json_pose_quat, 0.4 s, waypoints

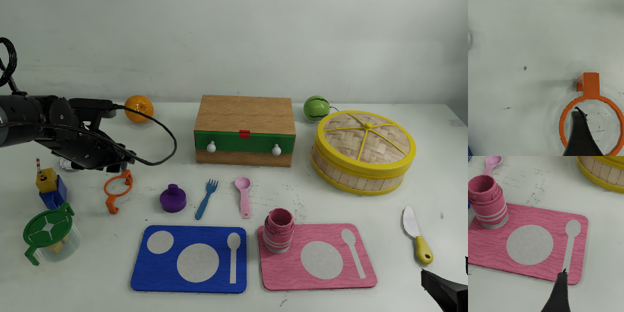R 184 -251 169, 80 21 -57, 25 -97 -1, 60. L 452 255 97, 49 -7 -87, -14 -99 0, 40. Camera 12 19 520, 74 -1 -67, -1 -100 1
{"right": {"position": [0.184, -0.251, 0.169], "rotation": [0.061, -0.879, -0.108, -0.460], "gripper": 0.060}, "left": {"position": [0.452, 0.255, 0.097], "rotation": [0.016, 0.964, -0.068, 0.258], "gripper": 0.040}}

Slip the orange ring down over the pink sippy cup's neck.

{"left": {"position": [0.491, 0.251, 0.032], "rotation": [0.016, 0.963, -0.068, 0.262]}}
